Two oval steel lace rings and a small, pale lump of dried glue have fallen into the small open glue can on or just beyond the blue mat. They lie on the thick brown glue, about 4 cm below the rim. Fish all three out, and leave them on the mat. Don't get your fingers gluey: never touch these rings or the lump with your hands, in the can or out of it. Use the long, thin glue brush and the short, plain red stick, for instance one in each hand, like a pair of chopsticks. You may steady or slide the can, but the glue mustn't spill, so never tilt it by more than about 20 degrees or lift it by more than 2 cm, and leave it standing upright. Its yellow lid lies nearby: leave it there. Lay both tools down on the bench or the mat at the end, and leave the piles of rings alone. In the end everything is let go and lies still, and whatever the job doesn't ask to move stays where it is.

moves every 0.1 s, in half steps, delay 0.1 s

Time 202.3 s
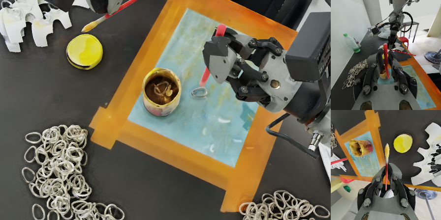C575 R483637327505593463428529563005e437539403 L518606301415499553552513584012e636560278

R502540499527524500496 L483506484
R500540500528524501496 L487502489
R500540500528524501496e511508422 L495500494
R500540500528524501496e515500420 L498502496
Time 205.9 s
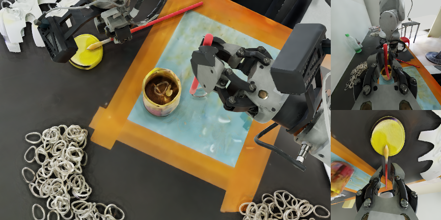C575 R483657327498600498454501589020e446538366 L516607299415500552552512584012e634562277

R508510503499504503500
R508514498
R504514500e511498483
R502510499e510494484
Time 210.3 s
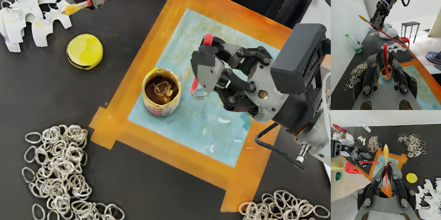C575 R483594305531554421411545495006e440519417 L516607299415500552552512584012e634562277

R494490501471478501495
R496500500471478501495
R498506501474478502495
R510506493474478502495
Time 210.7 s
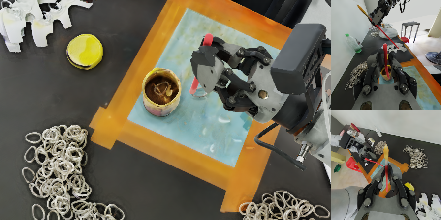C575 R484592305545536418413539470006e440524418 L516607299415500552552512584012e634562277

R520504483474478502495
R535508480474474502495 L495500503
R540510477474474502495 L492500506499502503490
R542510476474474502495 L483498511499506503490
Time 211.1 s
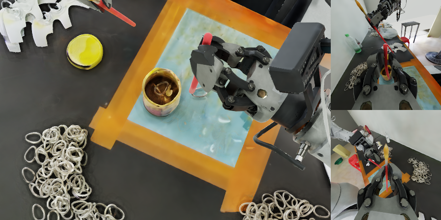C575 R491591300560518422421527445006e438526406 L515607300416499554553513584012e632562277

R542508476474474502495 L478500514500510500490
R526508484488486502495e498522461 L484498508500506500490
R522508486489488501495e500522469 L485498506498504501490
R524502485483486502495 L486500507498506501490
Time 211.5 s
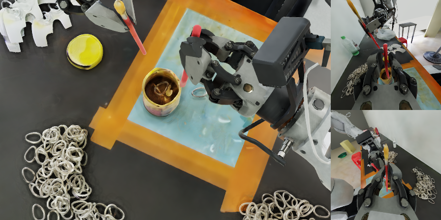C575 R496591297568510427427520434006e437529396 L512607302418499557556513582012e628563276

R524504485485486501495 L485498510501506502490
R517504489489490501495 L488498504501504502490
R513506491492492502495 L489500506500504500490
R512506492494492501495 L489500506498504501490
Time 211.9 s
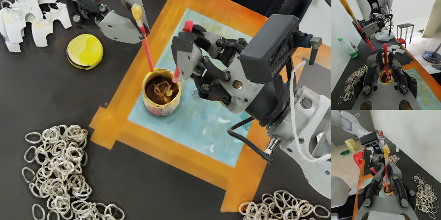C575 R500592294574504432433513427006e438532389 L510607304420498560560513579012e625564276

R512504492494492501495 L488498506498504501490
R512504492491494500495 L488498504500504500490
R508504494494496501495 L490498503
R504506495 L492500502500504500490
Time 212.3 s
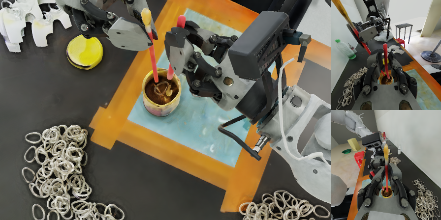C575 R502592293576501436436509424006e438533386 L508606305422498562562513578012e622565276

R503504496498498501495 L493500504
R504502498 L494498501
hold
hold
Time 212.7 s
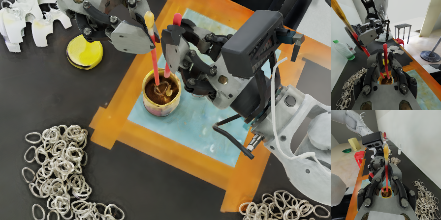C575 R502593293577501436436508423006e438534385 L507606306423498564563513577012e621565276

hold
R496500502 L502498495
R492500506 L507500492
R488500515 L512500485
R485502523496500502495 L515502477501502497490
R502500530492502506495 L501500472508502494490
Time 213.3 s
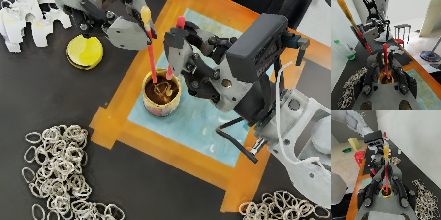C575 R501593296577501437437507423006e438534387 L509606303423498564564512576012e621564276

R518500536489504510495 L486500469511502490490
R533498542489504513495 L475500473512504489490
R535500541487504514495 L471500470514502488490
R532500526491502509495e497512529 L475502482509502491490
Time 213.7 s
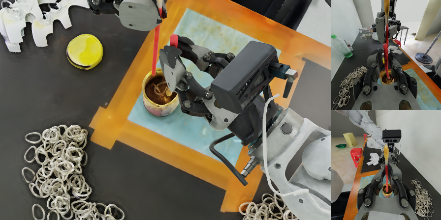C575 R506593303575502434434493425006e437534393 L505606298425497566566499575012e616564275

R525502509496502505495e498514514 L478502496504502495490
R520498494 L480500506
R520500490 L481502512e481488494
R512510492 L488510508e481488494
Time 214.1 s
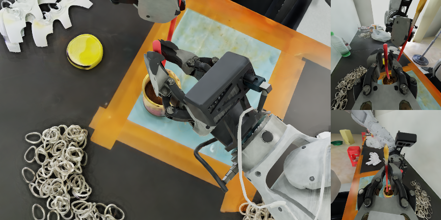C575 R510593303575502433434490426006e437536394 L500606299425497566566496575012e610565275

R505520497 L497520504
R500526500 L500526500
R500522500 L500524500
R500520500 L501522502
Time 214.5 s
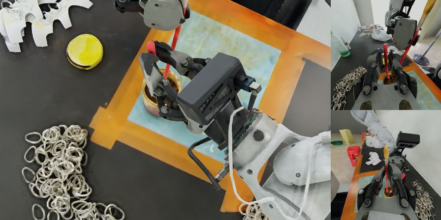C575 R511597303575502433434490426006e437537391 L500610299425497566566497575012e608564275

R500516500 L502518499
R500514500 L501516502e488496499
R500508500 L501510502e491490496
R500510500 L500510500
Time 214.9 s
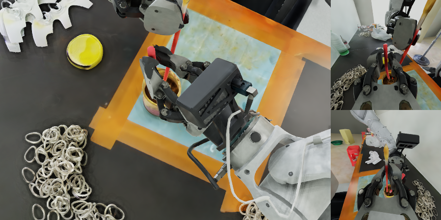C575 R511599303575502433434490426006e437539390 L500613299425497566566496575012e606565276

R500512500 L501510497
R500510500 L500510500
R500504500 L501508502
L501504502
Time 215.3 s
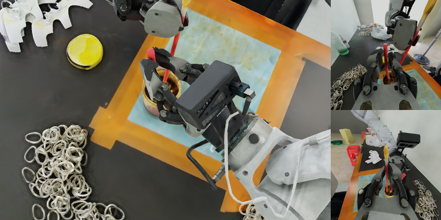C575 R511601303575502433434491426006e438540389 L500614299425497566566496575012e605565276

hold
hold
R499504498 L503508501
R499510498 L504510503
R499516498 L505518504
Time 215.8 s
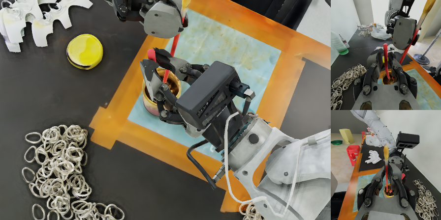C575 R511602302575502433434490426006e438540388 L500615299425497566566496575012e604566277

R499520498 L504520503
R500518500 L504520503
R500514500 L501514502
R500512500 L500512500
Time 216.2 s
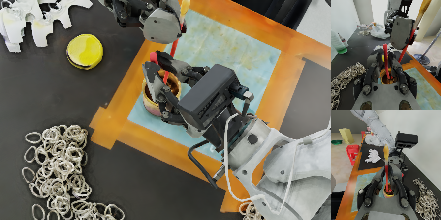C575 R511605302575502433434490426006e438542387 L501618299425497566566496575012e603567278

R500512500 L500512500
R500512500 L500512500e488494499
R500510500 L501510502e487494497
R500508500 L503512501
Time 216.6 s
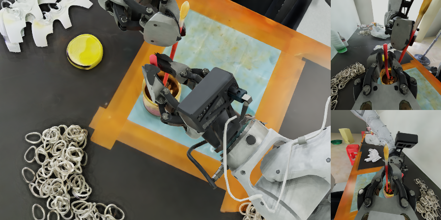C575 R511607302575502433434490426006e438543386 L501620299425496566566496575012e601568278

R500504500 L502510499
L502510499
L503510501
L504510500
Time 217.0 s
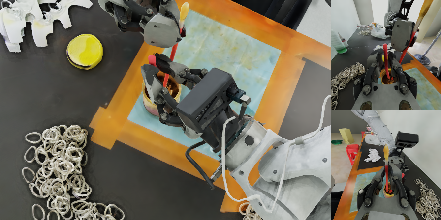C575 R511607302575502433434490426006e439543385 L500620299425496566566497575012e601567278

L504510500
L504510500
L504510500
L503508501
L503508501
L503508501
L503508501
L503508501
L504508500
L504504500
L503500501
L505500502
L506500503
L505502502
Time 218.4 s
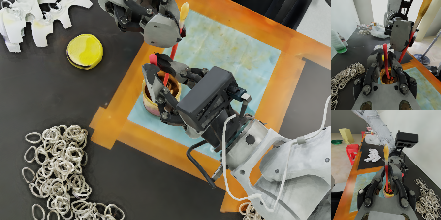C575 R511607302575502433434490426006e439544385 L501620300425497566566497575012e601567278

L503504501
L502506499
L502510499
L503510501
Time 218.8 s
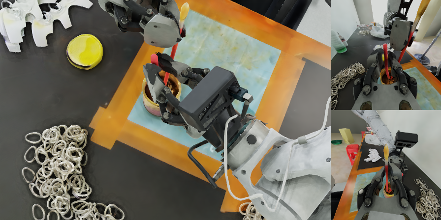C575 R511607302575502433434490426006e439544385 L501620299425496566566497575012e601567278

L504510503
L504508503e496494497
L504508503e496494497
L504508503
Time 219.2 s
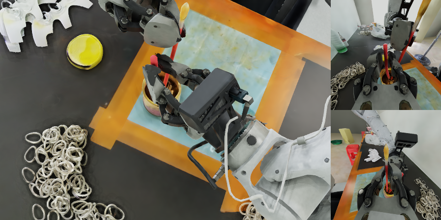C575 R511607302575502433434490426006e439544385 L501620299425496566566496575012e601567278

L504508503
L504508503
L504508503
L504508503
L504508503
L504508503
L504508503
L504508503
R500500500 L504502503
R500496500 L504496503
R501496502 L503494501
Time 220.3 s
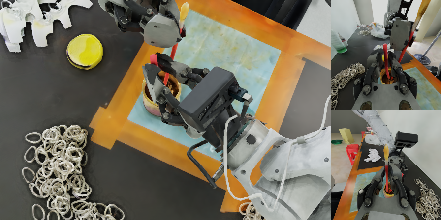C575 R511607302575502434434490426006e439543385 L501620300425497566566497575012e601566277

R504496503 L502490499
R505496504 L504492503
R505496506 L506492503
R505496504 L504494503
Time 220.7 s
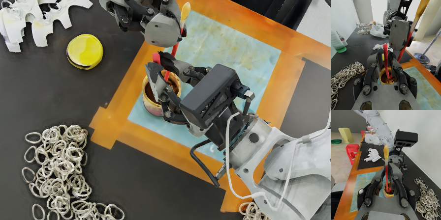C575 R511607303574502433434490426006e438543386 L502620300425498566566496575012e602565277

R504496503 L500496500
R504498503 L497500499
R502500504 L497504499
R502502504 L498504501
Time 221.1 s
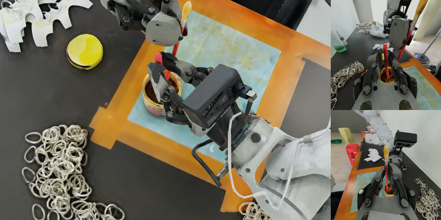C575 R511607303574502433434490426006e438543386 L502620300425498566566496575012e602566277

R501504502 L499506503
R503504501 L501504502
R503504501 L501504502e495494498
R501504502 L501504502
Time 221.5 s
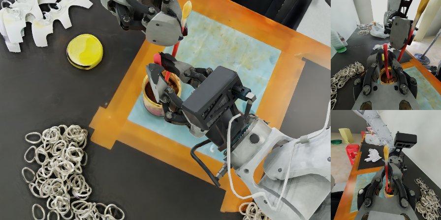C575 R511607303575501433434490426006e439544386 L502620300425497566566496575012e601566277

R501504502 L502504504
R501504502 L501504502
R501504502 L501504502
R501504502 L501504502
R501504502 L501504502
R501504502 L501504502
R501504502 L501504502
R501504502 L501504502
R501504502 L501504502
R501504502 L501504502
R501502502 L501502502
R501498502 L501500502
L499500498
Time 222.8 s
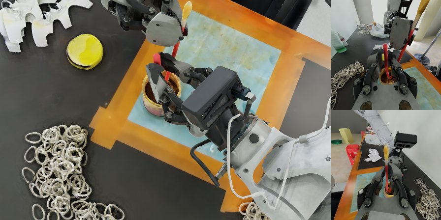C575 R511607303575502433434490426006e439544386 L502620300425497566566497575012e600566277

L496500493
L493500490
L492500488
L493500490
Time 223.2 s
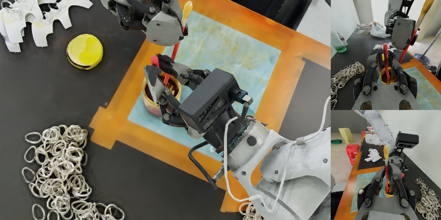C575 R511607303575502433434490426006e439543386 L501620299425497566566496575012e599566277

L493500490
L493500490
L494500489
R503502501 L495500491
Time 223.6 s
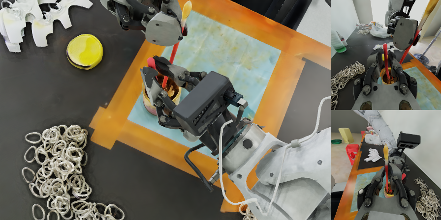C575 R511607303574502433434490426006e438543386 L500620299426497567567495574012e598566278

L497502490
R503504501 L497502490
R503504501 L498504492e492492497
R503502501 L498502492e494490497
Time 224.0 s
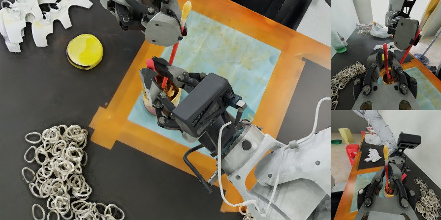C575 R511607303574502433434490426006e439544386 L500620298425496566566495575012e597566278

L499502494
L499502494
R503500501 L499500494
L499500494
R501498502 L499500494
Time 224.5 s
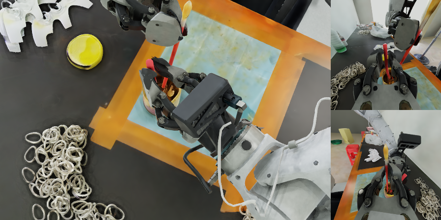C575 R511607303574502433434490426006e439544386 L500620298426497567567496574012e596565278

L499500494
R501496502 L499500494
R501494502 L499498494
R500494500 L498498492
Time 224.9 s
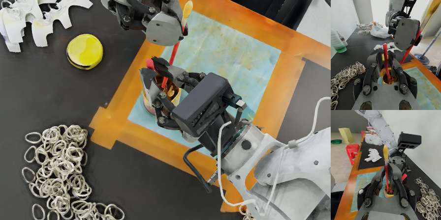C575 R511607303574502433434490426006e438543386 L500620298426497567567496574012e596565278

R500492500 L500498491
R500492500 L500498491
R500492500 L498496492
R502492499 L498496492
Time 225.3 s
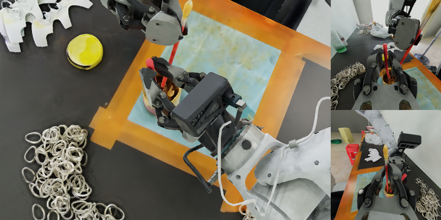C575 R511607303574503433434490426006e438543386 L500620298426497567567496574012e597565278

R503490501 L498494492
R503490501 L499494494
R501492502 L499492494
R498492496 L499490494e498486492
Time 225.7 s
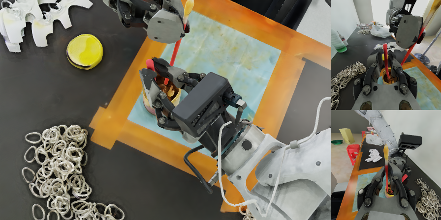C575 R512606304575502434434491425006e438543387 L500620297425498566566496575012e597564277

R495490494 L497488499e496484493
R495488494 L497486504
R495488494 L497484506
R495488494 L497484504
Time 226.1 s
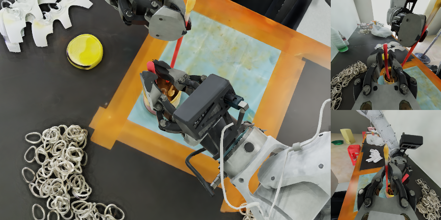C575 R512605304575502434434491425006e438542387 L500620297425499566566496575012e597563276

R494490492 L498486501
R494490492 L496486502
R494492492 L496488502
R495494494 L496488502
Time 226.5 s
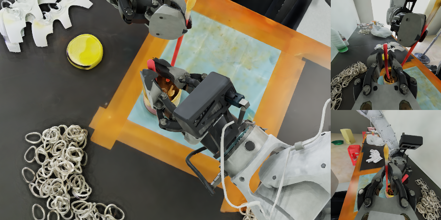C575 R512604304575502434435491425006e438541387 L500619297425499566566496575012e597562276

R495496494 L496488500
R493496495 L496488500
R495496494 L498492501
R495496496 L498496501
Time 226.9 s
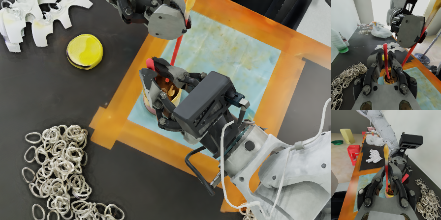C575 R512604303575502434434491425006e438541388 L500618297425498566566496575012e597562276

R498498496
hold
hold
hold
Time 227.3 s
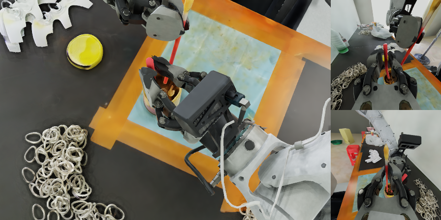C575 R511604303575502433434490426006e438541388 L500618297425498566566496575012e597562276

hold
R492500502499500498495 L507496496502500504490
R484498504499502494495 L512494494503502505490
R477500503498502492495 L518498491501502506490
R474500502498502492495 L520502492502500508490
R471498497500500491495 L525502496500500509490
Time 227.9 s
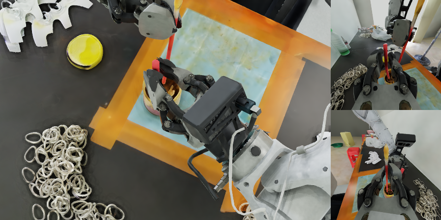C575 R508603303574497433433492426006e438542388 L502615296426492567567499574012e598562276

R470496491502500490495 L527504500499500507490
R470496482504500491495 L524500503497500508490
R475496477507500492495 L523498510496500509490
R479496473508500494495 L520498517492500506490e534504496
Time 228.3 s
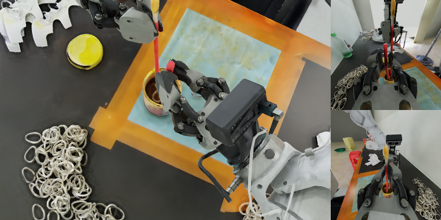C575 R502602300574494432432500426006e438543387 L506615296426488567567505574012e600563276

R484496470509498495495 L515498519491500505490e536502495
R492498480 L506494511496498505490
R497498481504500500495e502504499 L504500516494500501490
R502500481507500501495e502504499 L501504520491500500490
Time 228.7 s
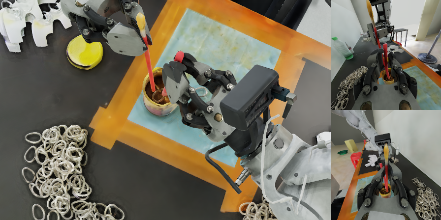C575 R500602296574495433433505426006e439542385 L508615299426491567566511574012e605563275

R501500484 L501498515
R503500487504500500495 L499498512496502500490
R505502488507498501495 L498500510495500498490
R507500487505498502495 L497500511495500498490
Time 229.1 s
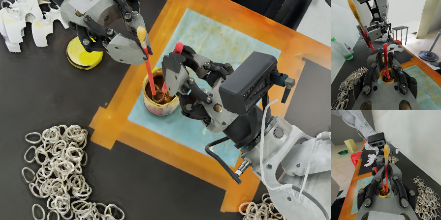C575 R500602293574498433433508426006e439542384 L508615301427494568566514573012e606562274

R504498491 L499498507
R505500493504500503495 L497498506496500497490
R507500492505500504495 L495500507
R510498493 L495498507496500497490
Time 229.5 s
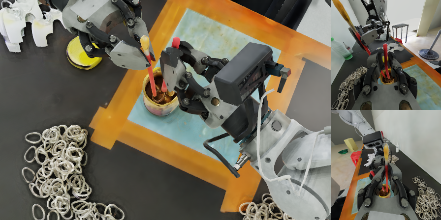C575 R501602291574501432433508427006e439542383 L507615303426497568567514573012e607561274

R505498497 L497500504
hold
hold
hold
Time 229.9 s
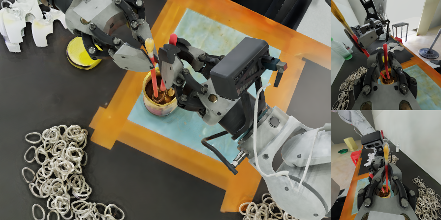C575 R502602290574502433433508426006e439541383 L506615303426498568567515573012e606560273

R501504502502504499495 L502504499498504501490
R500508504504508498495 L500508500498508501490
R501516506 L498516501497506499490
R500522504 L500522500
R499522503 L503522501
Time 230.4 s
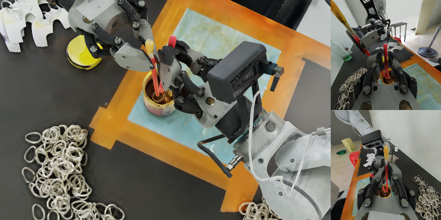C575 R502604291571502430430510429006e439542383 L506617303429498570569516571012e604561274

R501520502 L502522504
R501516502 L502518504
R501512502 L502516504
R501508502 L501512502
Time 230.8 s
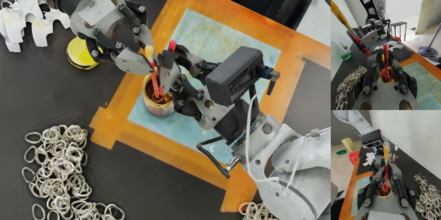C575 R502607291571502430430510429006e439544382 L506619303429498570569516571012e603563275

R501506502 L502510504
R496504497 L501506502
R492504493 L500506500
R491502496 L499504498
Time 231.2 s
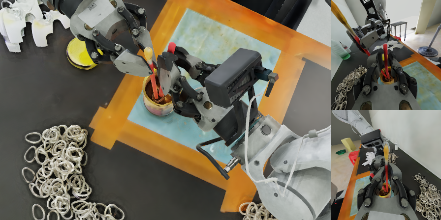C575 R501607290571502430430510429006e440544382 L506620302429498570569516571012e602563276

R493500499 L501504497
R491500505 L503504496503500501490
R489500506499500498495 L503504494
R488502511495500496495 L504506491504502503490
